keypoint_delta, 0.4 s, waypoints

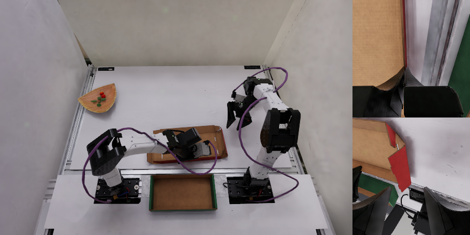R 266 845 450, -38 92 -12, 93 38 -2, 57. L 35 914 307, 42 91 2, 8 -1 -100, 2. Camera 937, -1 86 51, 100 1 0

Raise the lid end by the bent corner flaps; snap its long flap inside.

R450492540535532509575496484 L500500500498500505499499496
